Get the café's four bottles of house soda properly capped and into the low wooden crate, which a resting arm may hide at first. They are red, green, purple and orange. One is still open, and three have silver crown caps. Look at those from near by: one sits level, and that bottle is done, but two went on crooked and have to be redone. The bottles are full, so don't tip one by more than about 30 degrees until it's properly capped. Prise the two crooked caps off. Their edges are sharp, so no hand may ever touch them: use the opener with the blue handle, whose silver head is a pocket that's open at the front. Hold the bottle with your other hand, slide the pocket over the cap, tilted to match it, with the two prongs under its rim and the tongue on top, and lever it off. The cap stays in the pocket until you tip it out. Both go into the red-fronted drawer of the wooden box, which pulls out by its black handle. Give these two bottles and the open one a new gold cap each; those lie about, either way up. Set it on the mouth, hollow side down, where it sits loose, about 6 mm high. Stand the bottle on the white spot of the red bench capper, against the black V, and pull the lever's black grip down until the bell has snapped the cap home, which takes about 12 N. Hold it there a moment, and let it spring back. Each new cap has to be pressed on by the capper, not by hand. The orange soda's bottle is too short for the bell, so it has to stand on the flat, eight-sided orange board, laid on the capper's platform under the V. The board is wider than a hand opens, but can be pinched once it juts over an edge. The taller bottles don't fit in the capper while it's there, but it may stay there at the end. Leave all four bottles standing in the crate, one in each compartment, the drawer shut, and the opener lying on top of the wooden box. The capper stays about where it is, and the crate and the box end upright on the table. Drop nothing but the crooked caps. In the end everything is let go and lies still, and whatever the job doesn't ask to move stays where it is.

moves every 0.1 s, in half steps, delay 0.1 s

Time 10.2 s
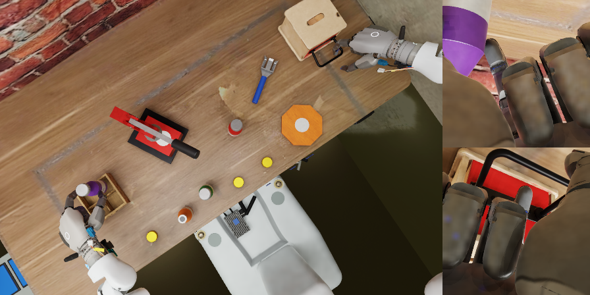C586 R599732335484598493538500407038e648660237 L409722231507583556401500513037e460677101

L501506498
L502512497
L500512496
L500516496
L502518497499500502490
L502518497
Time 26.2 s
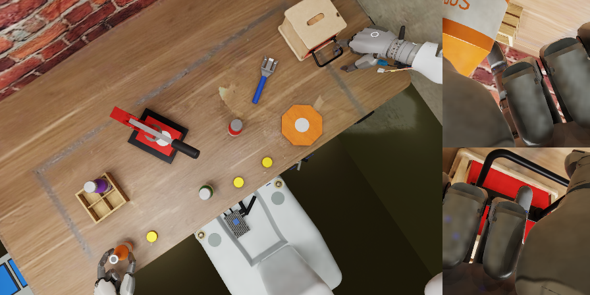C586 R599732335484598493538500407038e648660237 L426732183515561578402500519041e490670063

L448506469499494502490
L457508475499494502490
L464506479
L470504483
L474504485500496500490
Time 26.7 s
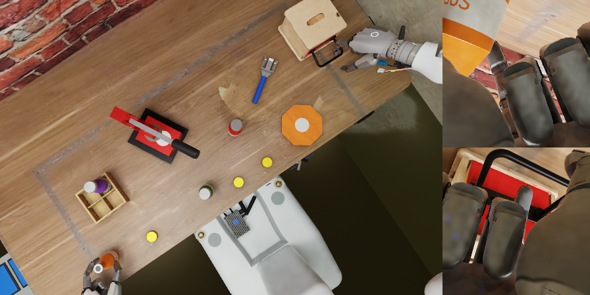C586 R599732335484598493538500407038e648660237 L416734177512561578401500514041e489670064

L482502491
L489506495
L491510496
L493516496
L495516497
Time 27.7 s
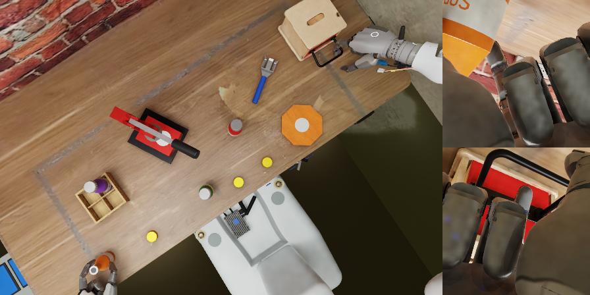C586 R599732335484598493538500407038e648660237 L412738175510561578401500513041e488672066

hold
L500498500500500500528
L500496500500500500528
L496490476500500500523
L495488456500500500505
L494494453
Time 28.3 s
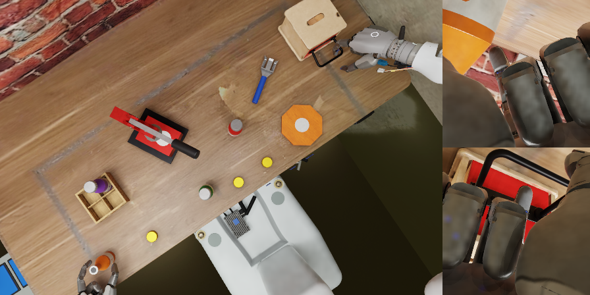C586 R599732335484598493538500407038e648660237 L412736173510561579401500513063e489671065

L491482444
L491466432
L491474451
L497490482
hold
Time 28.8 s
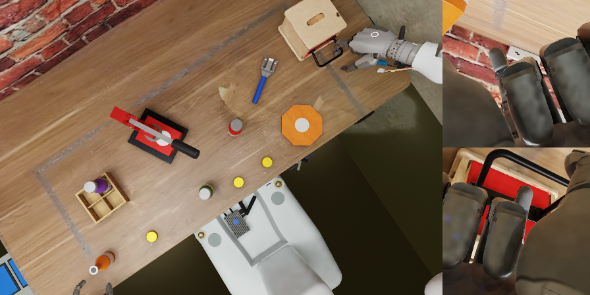C586 R599732335484598493538500407038e648660237 L410731162510561579401500512064e491665060

hold
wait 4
R489512510
R477524521
R478534516
R484534511
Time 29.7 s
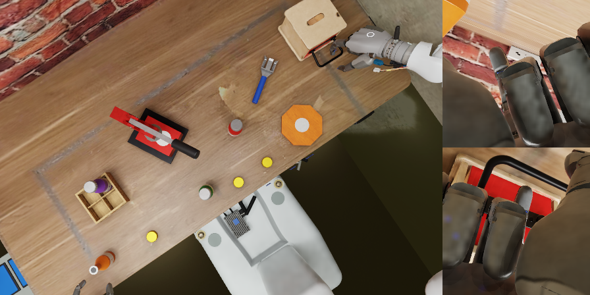C586 R597736336484598493538499407038e645661239 L410731162510561578401500513064e491665059

R499528497
R507520485
R515510476
R522508469
R532506458
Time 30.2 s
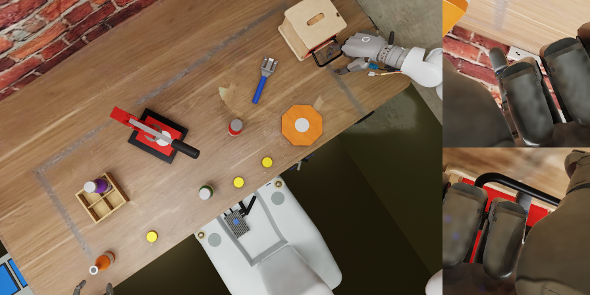C586 R597741335483598493538500407038e644663238 L410731162510561578401500513064e491665059

R538508448
R541510443
R542512439
R542514439
R541514436
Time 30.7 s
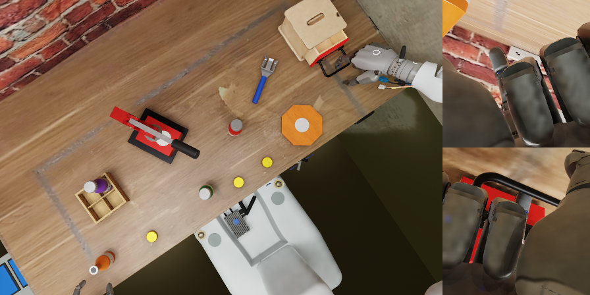C586 R604740324482598494537502407038e656660229 L410731162510561578401500513064e491665059

R521514471
R499514502e487524501
R490504515e484528506
R487492516
R497472508
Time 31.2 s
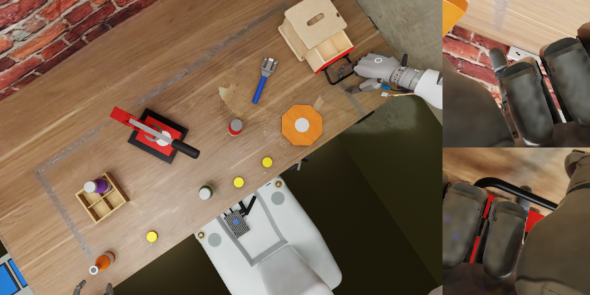C586 R606742320484598493538499408038e659659225 L410731162510561578401500513064e491665059

R501456503
R500444500
R502448497
R503472495e511498486
R505494496e504512491
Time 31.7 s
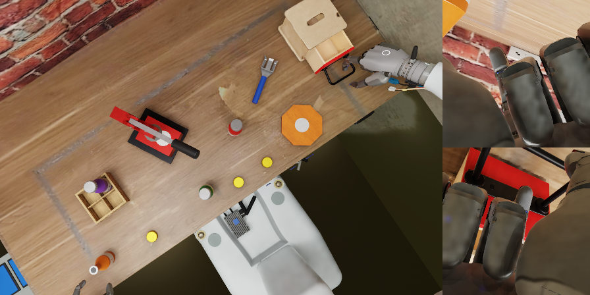C586 R606731322483598493538500407038e661654224 L410731162510561578401500513064e491665059

hold
R499496502
hold
hold
hold
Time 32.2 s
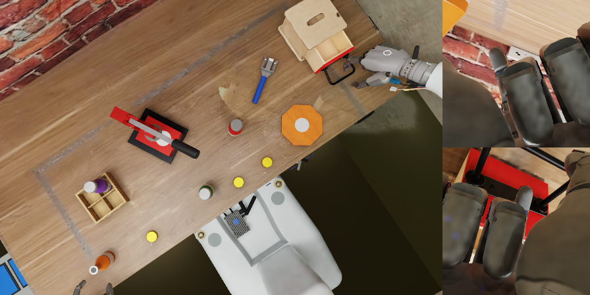C586 R606731321483598493538500407038e662656223 L410731162510561578401500513064e492664059

hold
R474496485503492495500 L518480490
R446492473503484492500 L535460482
R430488464504478491500 L545448479499502502500
R456492476502484494500e497516498 L530462486
R453500481504484493500e489524502 L538476508499510502500
R434498488507480493500 L553482525500518500500
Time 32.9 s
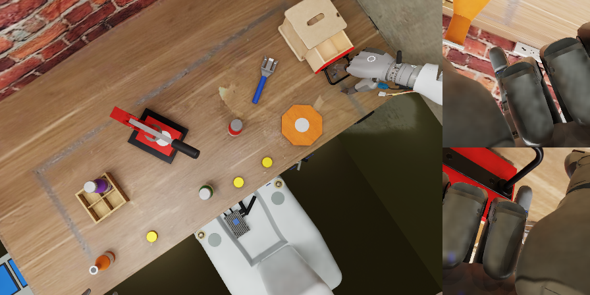C586 R596730315491599493549499413038e662655223 L418723158511562578401500514064e497657054

R417494485510476492500 L567480533500522500500
R450494492506484494500 L541488522500512500500
R453498496506484494500e479520515 L540492526500514500500
R443504496507480493500e470526521 L551496535499518502500
R422502495510478495500 L563494546499522502500
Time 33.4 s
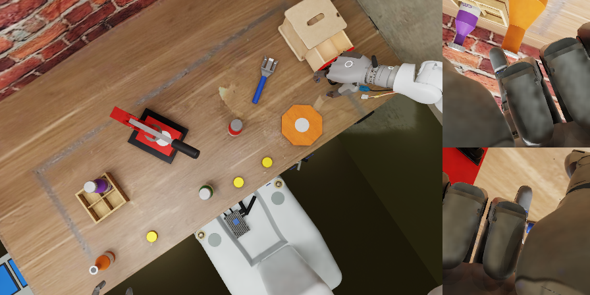C586 R583731312499600498562499422038e658658227 L430720165521562575404500528064e496654053

R445494500507486497500 L543498530500514500500
R451496502508486495500 L543498530501516498500
R446504503510480492500 L552502538498520499500
R432504499513476491500 L561500546500524500500
R451496502509486497500 L539498532500516500500
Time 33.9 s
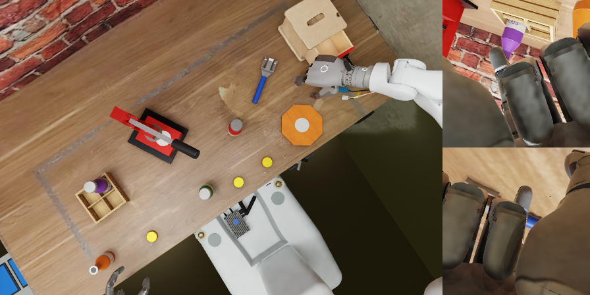C586 R570733312505600505574500433038e651662233 L442720173533563570410500543064e492654054

R452496505509486497500 L539500532500516500500
R448506507512482493500 L548500540499520502500
R435506505513478491500 L561498549500524500500
R455498507508486495500 L540498533500514500500
R456500510509488497500 L540500533502516501500
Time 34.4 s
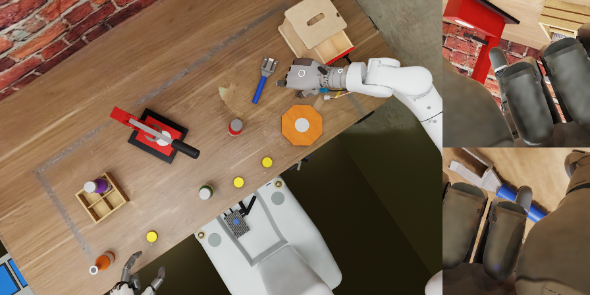C586 R558734312509598515583501444038e643665238 L453720182544563564417500556064e487654057

R454510516514484493500 L549502541500520500500
R439514513514480493500 L558500550500524500500
R457504511509486497500 L537500531500514500500e486514515
R466500512507490497500 L539498532500514500500e485514516
R472506513508490495500 L547498542500518500500
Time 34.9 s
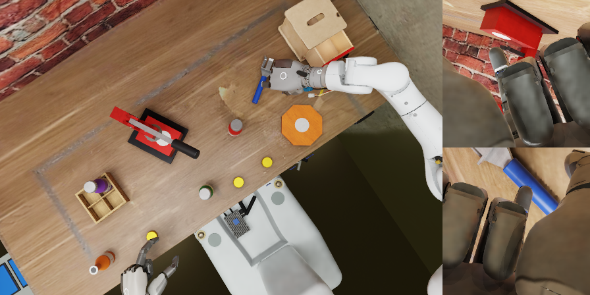C586 R548737315512596526589501455038e634667243 L463720191552564557426500568064e481657062

R465510513510488495500 L559496552502524501500
R476506508507492497500 L538498534500514500500
R482504505504496498500 L535500534500514500500
R486504507504496498500 L545498545500518500500
R484504506504494498500 L549496550500518500500
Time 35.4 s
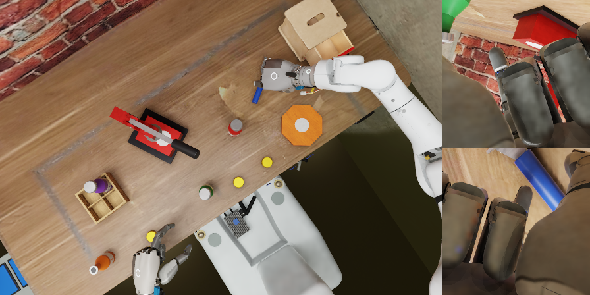C586 R543739318514594532592500461038e629667245 L474719201560564548437500578064e474659068

R488502504 L535498534499512502500
R492500502 L523494531500508500500
R494502501 L514490533
R497502501503498499500 L512490534500504500500e496522517
R497502501 L512492526e501522513
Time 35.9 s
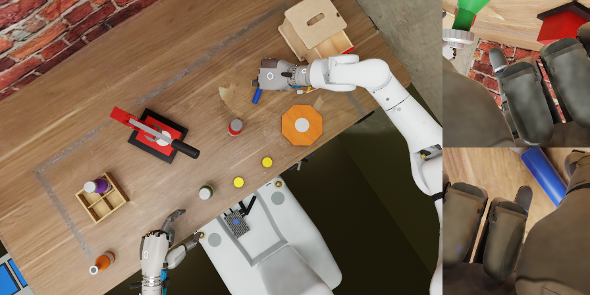C586 R541739318514593534593500463038e627667246 L480718210563564543443501582064e468661075

L506492523
R498502499 L507492519502502501500
L506494516
R497502501 L507496514
L506496513500504500500
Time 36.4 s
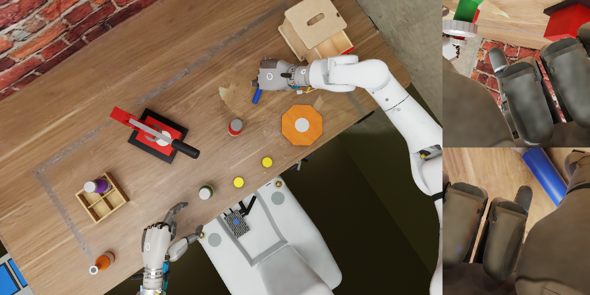C586 R541740318514593535593500464038e627667246 L482716214564564543444500583064e468664077

L506496513
L501498510
Le504508500
Le506506499
hold
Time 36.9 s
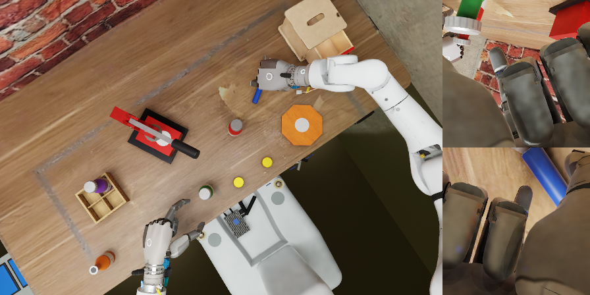C586 R541740319514593535593500464038e626667246 L483716216565564541446500584064e467665079

L497498501
L497498501
hold
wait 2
R489510502
R481520507
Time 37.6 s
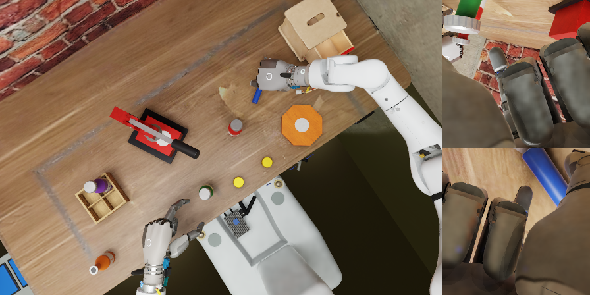C586 R541740319514593535593500464038e626667246 L483716216565564542446500584064e467666079

R481526504
R486526503
R492524502
R497524501
R500514500500502500462
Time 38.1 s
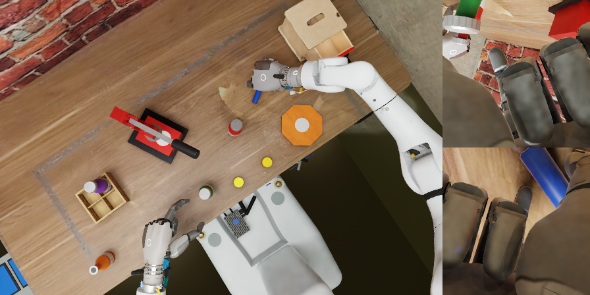C586 R537746320514593535593500464038e622668247 L483716216565564542446500584064e467666079

R501506498500502500462
R499504497500500500487
R500504496500500500487
R502502497498500499487
R502486497
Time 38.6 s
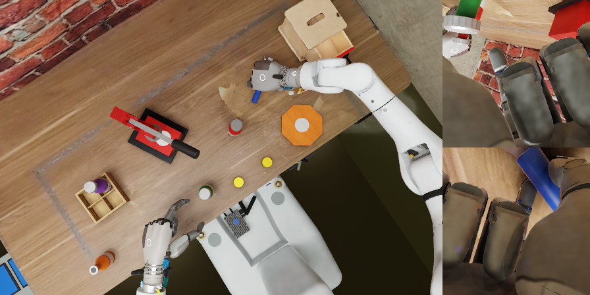C586 R537747320514593535593500463015e622669247 L483716216565564542446500584064e467665079

R502468497
R500454500
R498448503
R501466503
R498482503
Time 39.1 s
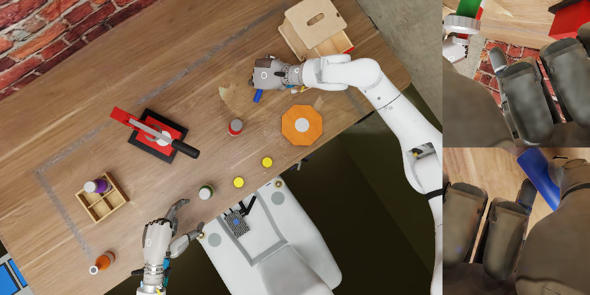C586 R538740320515593534593499463015e623667247 L483716216565564542446500584064e467665079

R500496500
hold
hold
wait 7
R502496471498494499490 L497526508
R505490441498488499490 L496552517
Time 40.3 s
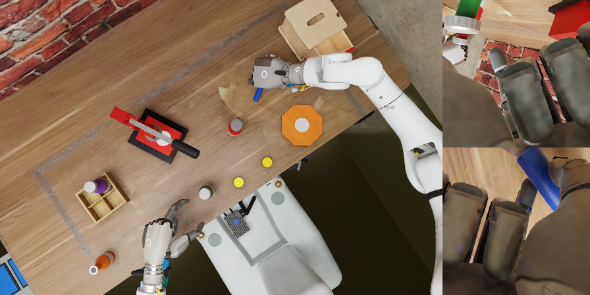C586 R537738319514593534593499463015e624667247 L483716217564564542446500584064e467667079

R504490427498486496490 L496568521
R508496424496486495490 L499566521
R507494423498484496490 L500564522
R507492426498484496490 L499562523
R507492426498486496490 L508548524
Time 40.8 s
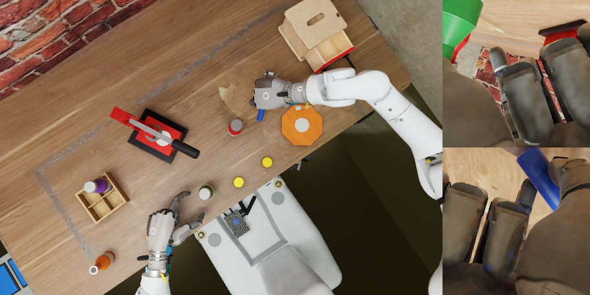C586 R538735301512593534597496475015e632668243 L482731221564564542446499584064e469676086

R507492426498486496490 L517536525
R507494426495486497490 L524528525
R505492425495486497490 L530520524
R503490426498486496490 L533510523
R502490427498486496490 L535504523
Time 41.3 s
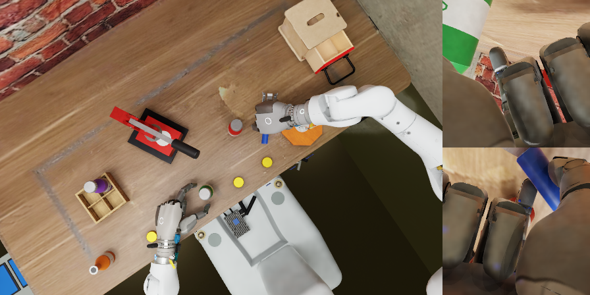C586 R539733283511594533599493488015e638667240 L487739227564564542446500584064e472684092

R500490426498488496490 L524500515500500500460
R499488428498488496490 L512500508500500500460
R497486427497488498490 L503498502500500500460
R496486428498488499490 L503498502501500498462
R494486427498490499490 L503498502501500498462
